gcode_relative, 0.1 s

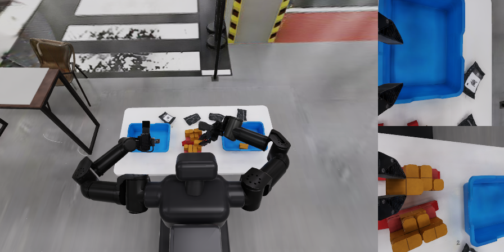R 438 -55 178, 3 51 -86, 100 -5 1, 25. L 447 274 183, 50 0 -87, 0 -100 0, 61. Camera -197 2 1437, 52 2 -86, 0 -100 -2

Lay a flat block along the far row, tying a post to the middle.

T1 G91 G1 X0.1 Y0.9 Z-1.7 A-0.1 B0.0 C0.2 S0.0
T2 G91 G1 X0.0 Y0.0 Z0.0 A0.0 B0.0 C0.0 S59.9
